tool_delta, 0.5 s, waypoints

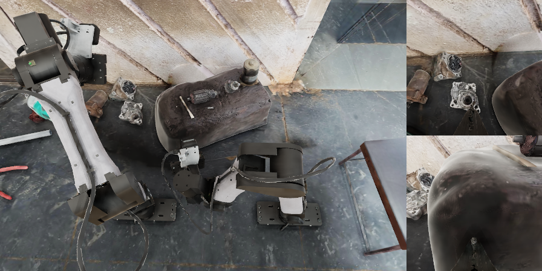R -73 725 358, -26 10 96, 96 7 26, 0. L -268 486 460, 10 69 72, 99 -2 -12, 0. Camera 842, -1 88 47, 100 1 0

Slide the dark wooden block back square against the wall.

R507495535498504501500 L501439485533495458557
